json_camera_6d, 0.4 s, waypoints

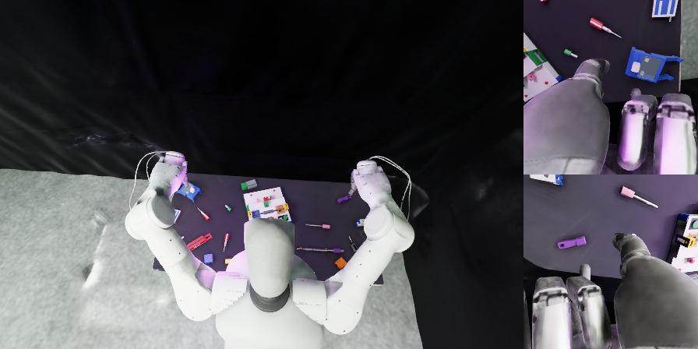R 459 81 1225, 0 78 63, -49 55 -68, 49, tips -43 -66 202, -41 -124 201, -18 -75 99, 1 -78 91, 19 -87 80. L -387 38 1225, -8 77 63, -44 -59 68, 49, tips -48 68 199, -48 128 200, -17 75 101, 3 76 93, 21 82 84. Camera 1324, 2 -53 -85
{"right": {"position": [0.459, 0.081, 1.225], "rotation": [0.871, 0.309, -0.381, -0.491, 0.546, -0.679], "gripper": 0.049, "thumb": [-0.043, -0.066, 0.202], "index": [-0.041, -0.124, 0.201], "middle": [-0.018, -0.075, 0.099], "ring": [0.001, -0.078, 0.091], "little": [0.019, -0.087, 0.080]}, "left": {"position": [-0.387, 0.038, 1.225], "rotation": [-0.896, 0.224, -0.383, -0.437, -0.594, 0.675], "gripper": 0.049, "thumb": [-0.048, 0.068, 0.199], "index": [-0.048, 0.128, 0.200], "middle": [-0.017, 0.075, 0.101], "ring": [0.003, 0.076, 0.093], "little": [0.021, 0.082, 0.084]}}

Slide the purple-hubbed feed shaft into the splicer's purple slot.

{"right": {"position": [0.425, 0.233, 1.248], "rotation": [0.934, 0.261, -0.245, -0.358, 0.697, -0.621], "gripper": 0.034, "thumb": [-0.040, -0.073, 0.200], "index": [-0.038, -0.116, 0.199], "middle": [-0.018, -0.075, 0.099], "ring": [0.001, -0.078, 0.091], "little": [0.019, -0.087, 0.080]}, "left": {"position": [-0.387, 0.038, 1.225], "rotation": [-0.896, 0.225, -0.382, -0.437, -0.594, 0.676], "gripper": 0.050, "thumb": [-0.048, 0.068, 0.199], "index": [-0.048, 0.128, 0.200], "middle": [-0.017, 0.075, 0.101], "ring": [0.003, 0.076, 0.093], "little": [0.021, 0.082, 0.084]}}
